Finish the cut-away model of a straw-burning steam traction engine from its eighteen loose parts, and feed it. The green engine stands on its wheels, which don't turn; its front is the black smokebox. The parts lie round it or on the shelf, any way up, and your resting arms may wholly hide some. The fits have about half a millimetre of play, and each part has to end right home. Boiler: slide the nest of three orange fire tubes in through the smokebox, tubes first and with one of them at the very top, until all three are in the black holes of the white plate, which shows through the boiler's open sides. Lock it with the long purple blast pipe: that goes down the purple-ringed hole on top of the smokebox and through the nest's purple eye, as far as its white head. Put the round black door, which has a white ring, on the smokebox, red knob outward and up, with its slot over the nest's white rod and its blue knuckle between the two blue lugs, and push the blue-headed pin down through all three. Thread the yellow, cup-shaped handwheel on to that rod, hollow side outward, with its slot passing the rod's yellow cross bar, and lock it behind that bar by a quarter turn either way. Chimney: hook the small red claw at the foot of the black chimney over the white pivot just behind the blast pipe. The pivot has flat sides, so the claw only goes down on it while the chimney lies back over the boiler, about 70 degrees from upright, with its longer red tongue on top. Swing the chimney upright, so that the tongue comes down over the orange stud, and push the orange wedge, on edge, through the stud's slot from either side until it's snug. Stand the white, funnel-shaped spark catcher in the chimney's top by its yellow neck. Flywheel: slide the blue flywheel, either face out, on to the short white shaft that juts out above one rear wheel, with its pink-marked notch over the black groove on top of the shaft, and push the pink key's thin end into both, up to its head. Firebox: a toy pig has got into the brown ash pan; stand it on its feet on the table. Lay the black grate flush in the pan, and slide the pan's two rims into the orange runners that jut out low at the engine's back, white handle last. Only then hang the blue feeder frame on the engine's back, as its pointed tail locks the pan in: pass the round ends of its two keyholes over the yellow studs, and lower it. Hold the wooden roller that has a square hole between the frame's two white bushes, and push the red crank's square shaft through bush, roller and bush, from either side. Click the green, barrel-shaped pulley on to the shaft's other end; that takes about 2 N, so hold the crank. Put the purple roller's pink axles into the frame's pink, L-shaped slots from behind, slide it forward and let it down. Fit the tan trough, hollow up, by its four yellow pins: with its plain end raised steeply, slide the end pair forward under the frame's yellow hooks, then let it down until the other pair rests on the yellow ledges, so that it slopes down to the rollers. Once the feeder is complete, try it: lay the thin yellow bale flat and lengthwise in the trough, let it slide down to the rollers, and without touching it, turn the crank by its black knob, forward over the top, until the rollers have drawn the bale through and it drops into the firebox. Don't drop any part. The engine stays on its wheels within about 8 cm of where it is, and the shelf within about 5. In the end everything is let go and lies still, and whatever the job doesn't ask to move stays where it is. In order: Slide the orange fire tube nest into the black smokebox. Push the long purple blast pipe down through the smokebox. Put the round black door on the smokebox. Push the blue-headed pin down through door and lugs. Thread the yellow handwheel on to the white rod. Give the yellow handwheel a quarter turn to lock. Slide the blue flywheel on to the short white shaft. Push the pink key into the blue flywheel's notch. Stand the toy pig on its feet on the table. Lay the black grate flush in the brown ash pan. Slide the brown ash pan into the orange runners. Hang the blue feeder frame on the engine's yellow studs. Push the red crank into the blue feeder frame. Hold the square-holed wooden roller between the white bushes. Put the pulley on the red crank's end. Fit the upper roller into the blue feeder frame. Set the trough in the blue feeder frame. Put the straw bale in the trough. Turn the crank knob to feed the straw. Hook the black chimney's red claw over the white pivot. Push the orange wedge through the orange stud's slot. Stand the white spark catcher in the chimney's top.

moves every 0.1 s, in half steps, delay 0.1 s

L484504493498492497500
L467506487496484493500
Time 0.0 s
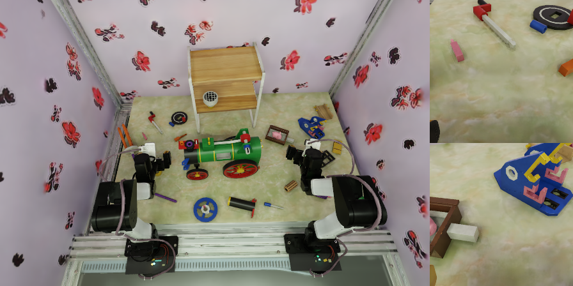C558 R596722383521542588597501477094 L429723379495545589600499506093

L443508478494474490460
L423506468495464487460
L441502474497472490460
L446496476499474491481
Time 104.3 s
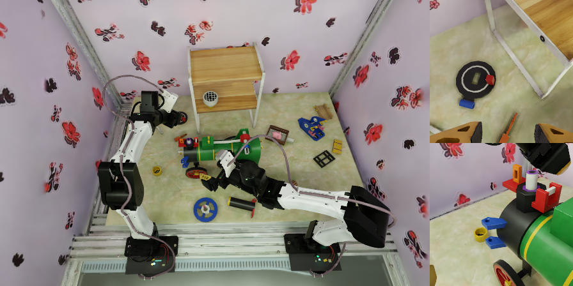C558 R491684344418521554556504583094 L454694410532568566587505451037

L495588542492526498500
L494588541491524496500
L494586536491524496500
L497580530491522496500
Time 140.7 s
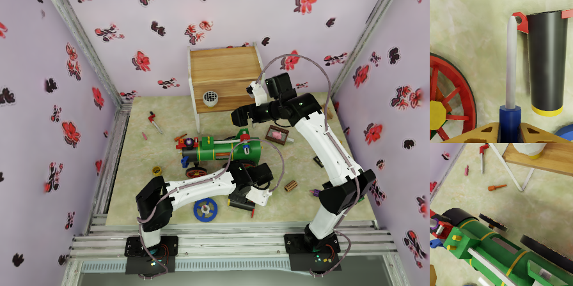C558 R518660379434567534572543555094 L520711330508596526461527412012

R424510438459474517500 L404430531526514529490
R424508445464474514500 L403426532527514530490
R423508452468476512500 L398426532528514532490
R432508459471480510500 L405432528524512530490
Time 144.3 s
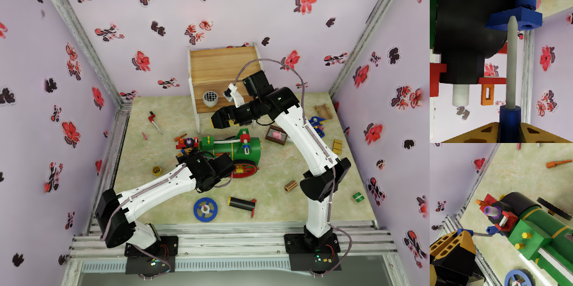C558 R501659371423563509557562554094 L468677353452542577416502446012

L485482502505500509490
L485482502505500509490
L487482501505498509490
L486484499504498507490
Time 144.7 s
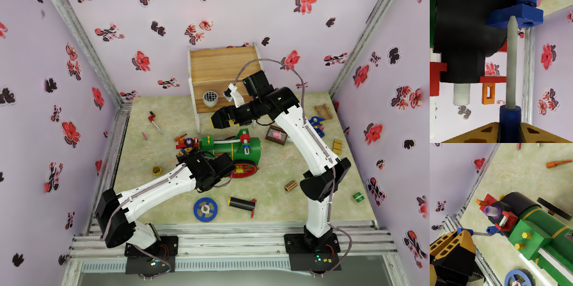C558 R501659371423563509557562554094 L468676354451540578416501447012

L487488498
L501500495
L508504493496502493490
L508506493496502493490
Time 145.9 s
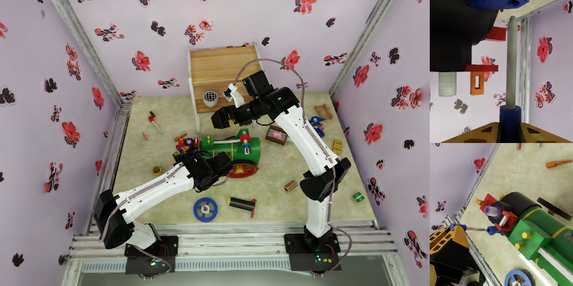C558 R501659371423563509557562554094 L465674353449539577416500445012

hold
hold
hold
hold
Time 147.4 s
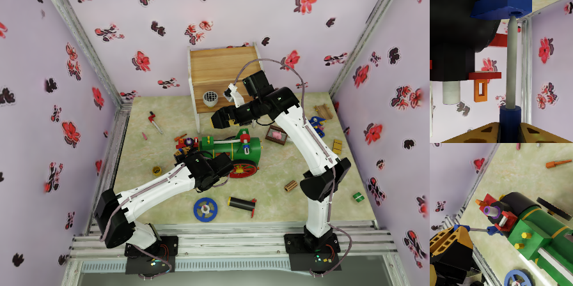C558 R501659371423563509557562554094 L466676354450539577416498446012

L495500499
L495498499
hold
hold
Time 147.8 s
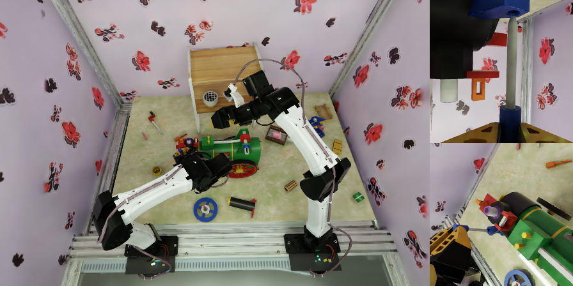C558 R501659371423563509557562554094 L465676353451538578415500447012

hold
hold
hold
hold
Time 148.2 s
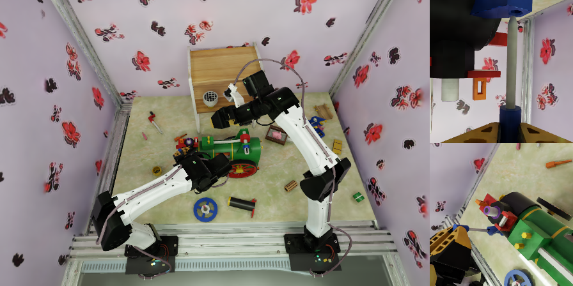C558 R501659371423563509557562554094 L466676353451538578415501447012

L498500501
L497500502501502502490
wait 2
L501494502
hold
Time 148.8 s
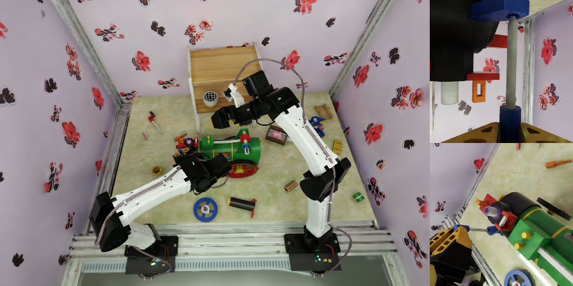C558 R501659371423563509557562554094 L465676353452538579415500448012

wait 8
L499498503497500499490
L498498504
L498498504
hold
hold
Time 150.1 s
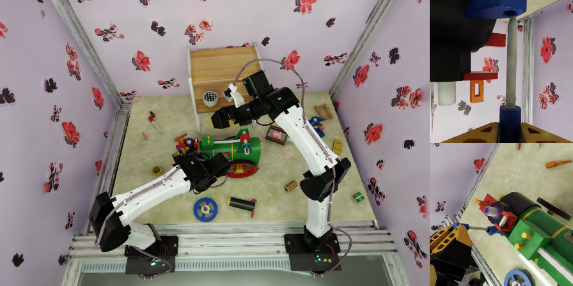C558 R501659371423563509557562554094 L465676354451538578415498448012

hold
hold
L503500501
hold
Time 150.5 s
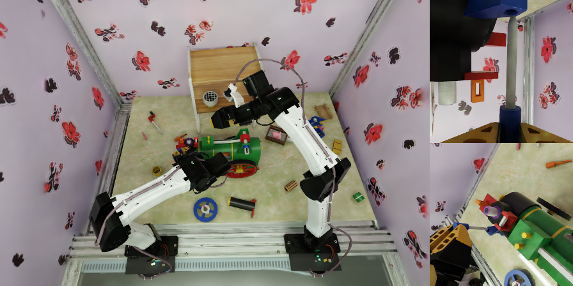C558 R501659371423563509557562554094 L465676354451538579415499448012

L503504501
L502506499
L502506499
L502506499
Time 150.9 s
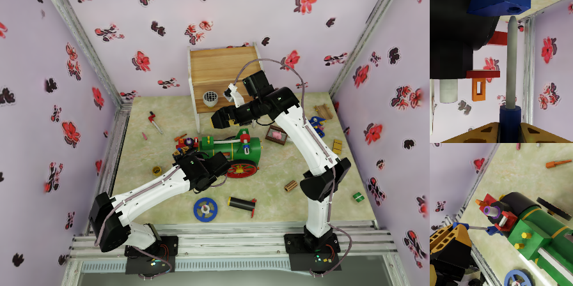C558 R501659371423563509557562554094 L465676354452538579415499448012

L500506500
L500506500
L499506498
L499508498
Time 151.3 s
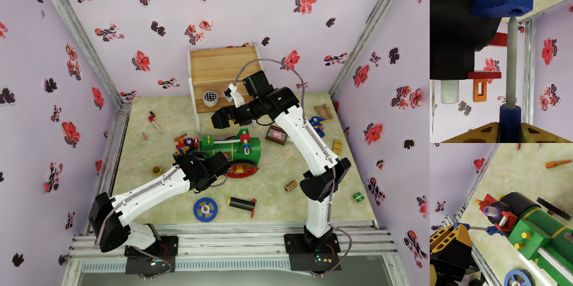C558 R501659371423563509557562554094 L465676354452539579415500448012

L499508498
L499508498
L499508498
L499510498
L499510498
L499510498
L499508498
L500506500
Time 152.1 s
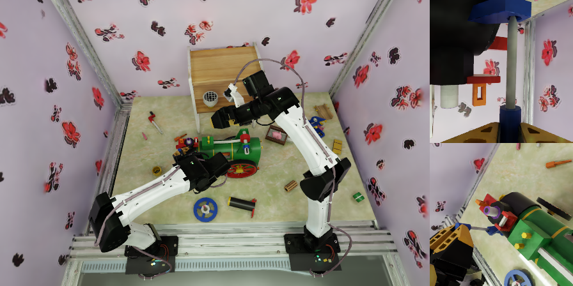C558 R501659371423563509557562554094 L465677354452539578415499448012

hold
L502502499
L503504498
L503506498
L502508499
L501514497
L501520497
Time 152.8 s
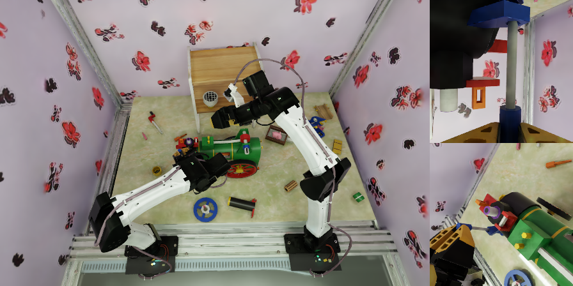C558 R501659371423563509557562554094 L465678354452539578415499448012

L502524499
L502522499
L502516499
L502518499
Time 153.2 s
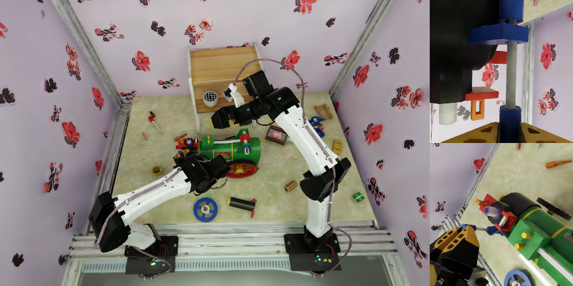C558 R501659371423563509557562554094 L465681354452539578415500447012

L502518499
L502518499
L503518501
L502520499
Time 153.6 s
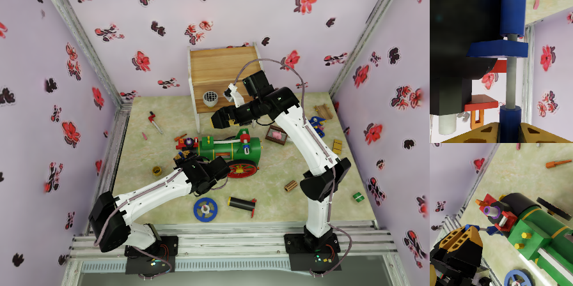C558 R501659371423563509557562554094 L465683354452539578415501447012

L502518499
L502520499
L502520499
L502518499
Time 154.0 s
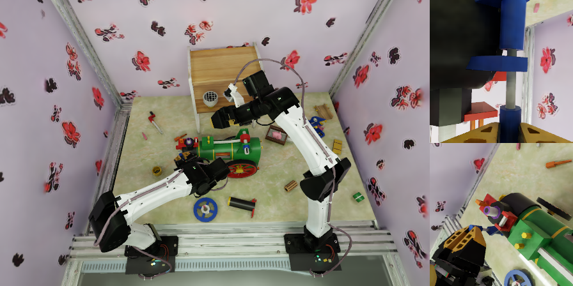C558 R501659371423563509557562554094 L465685354452539578415501447012

L502520499
L502522499
L503522501
L503522501
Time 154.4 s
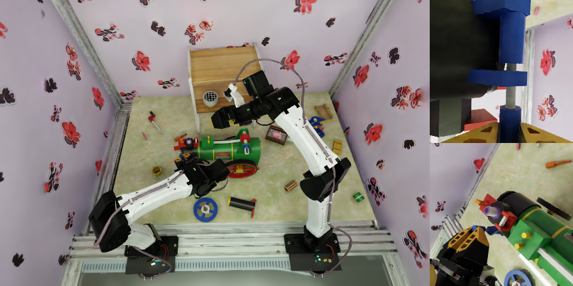C558 R501659371423563509557562554094 L465687354452539579415502447012

L503524501
L502522499
L500520500
L501520502
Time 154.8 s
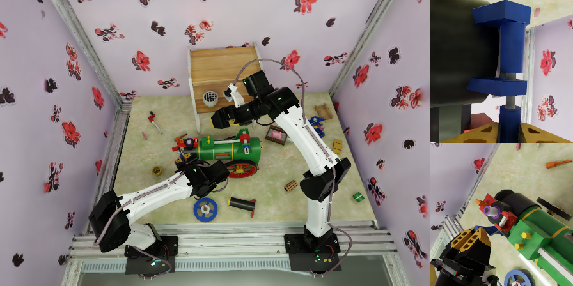C558 R501659371423563509557562554094 L465688354452538579415502448012

L501520502495500503490
L502520499495500503490
L502520499493502504490
L502520499493500504490
L502520499495500503490
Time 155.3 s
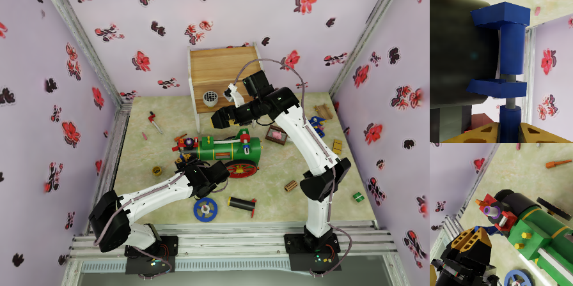C558 R501659371423563509557562554094 L465688354452538579415501448012

L504516500
L503512501
L502506499
hold
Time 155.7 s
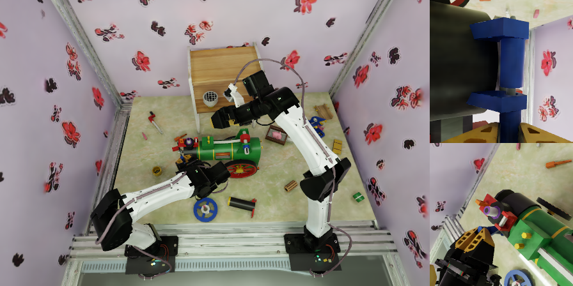C558 R501659371423563509557562554094 L465690354452538579415499448012

hold
L500502500500500500514
L500500500500500500514
L495498491498500504512
L488490484499498510500
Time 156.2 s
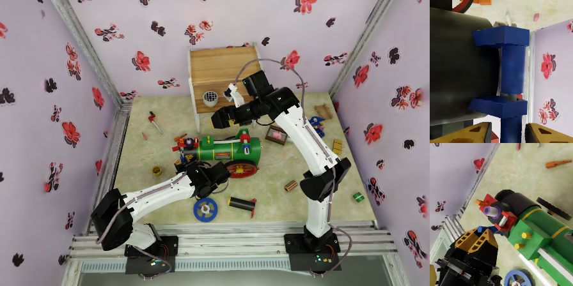C558 R501659371423563509557562554094 L466691353452540578415500448025

L485480471497496515500
L486474460495498519500
L491470468497498515500
L497466476501500509500
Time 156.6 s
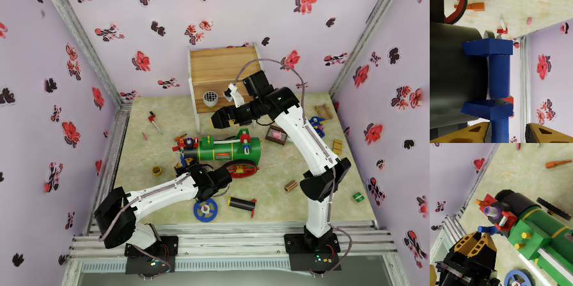C558 R501659371423563509557562554094 L465692349450541576415495447025

L507464484505500504500
L515462486507502500500
L516466488508502502500
L512466488506502503500
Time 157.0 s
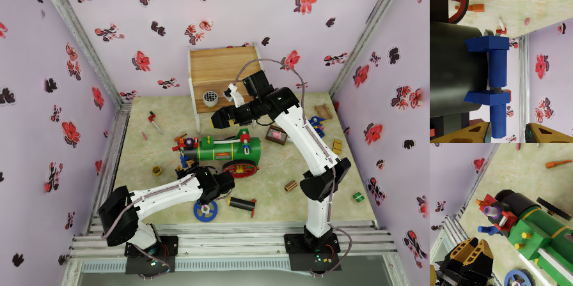C558 R501659371423563509557562554094 L467690347450541576416497446025

L511468491506502503500
L511466491506504503500
L511466491506504503500
L508470493505504504500
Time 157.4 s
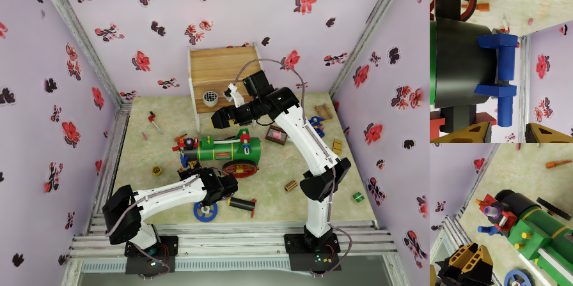C558 R501659371423563509557562554094 L470690345451541577415500447025

L502472496504502507500
L497474499504502507500
L498472501504504507500
L498472501504504507500
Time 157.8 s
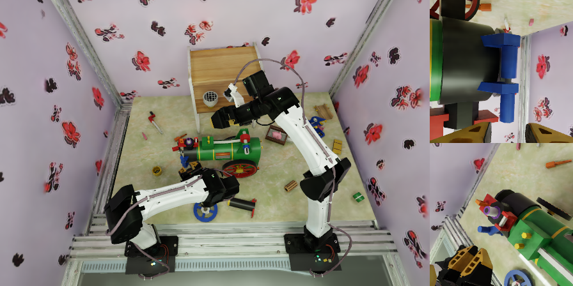C558 R501659371423563509557562554094 L470689345451541577416501446025

L498472501504504507500
L498474501504504507500
L498478501504504507500
L498484501503502505500
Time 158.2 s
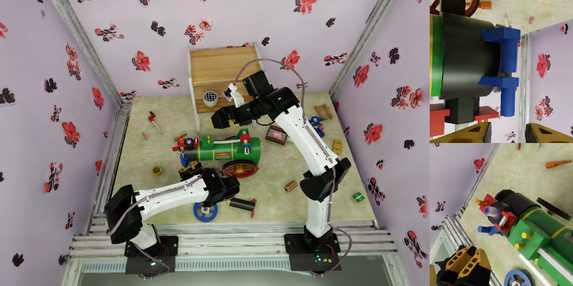C558 R501659371423563509557562554094 L470688345451540577415499447025

L498486501
L498490501
L498496501
hold
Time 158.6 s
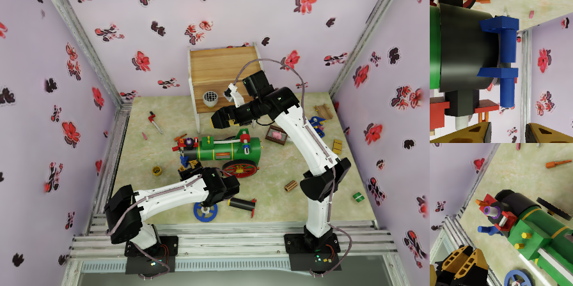C558 R501659371423563509557562554094 L470686345451539578415498447025

hold
hold
R515502494502502496500 L497490511509496492500
R531506486503504494500 L493480523517490485500
R552508467501504490500 L485468534522484478500
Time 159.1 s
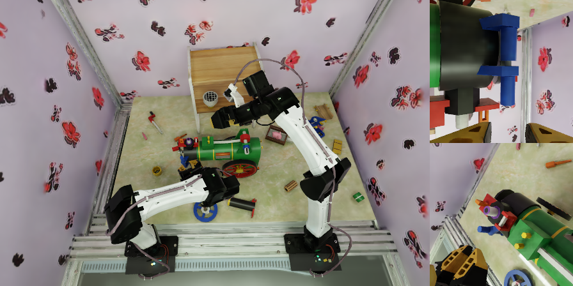C558 R502660370424564509558561554094 L470685345451537579415499447025

R568502450502504487500 L481458543528480472500
R569496452505504488500 L483458542528480469500
R576504451505504485500 L482458541532480467500
R579520449502504483500 L480458542534478466500
